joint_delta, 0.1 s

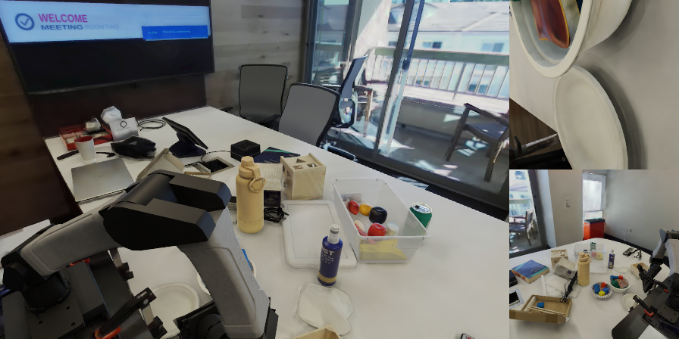R joints -54 150 80 -65 -35 -60, 174 -128 67, 12 81 -58, -10 -57 -82, 27. Camera 55 -509 633, 58 67 -46, 75 -66 -1

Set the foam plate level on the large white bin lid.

R508541514541492505501
